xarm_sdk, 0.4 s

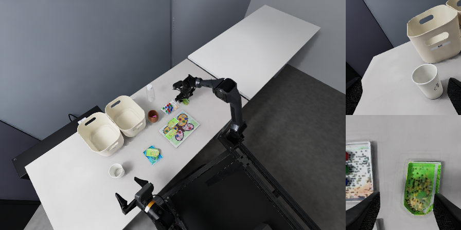R 418 -285 47, 16 -2 -99, -14 -99 0, 64. L 180 337 198, 97 18 -18, 8 -87 -48, 100. Camera -7 246 972, 36 -36 -86, -70 -72 1
right.set_servo_cartesian([418.0, -284.6, 47.3, 179.9, -9.4, -8.1])
right.set_gripper_position(545)
left.set_servo_cartesian([180.1, 337.3, 198.1, -110.8, -58.9, -61.2])
left.set_gripper_position(850)

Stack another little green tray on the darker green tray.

right.set_servo_cartesian([423.3, -303.4, 45.9, 179.7, -9.0, -10.1])
right.set_gripper_position(546)
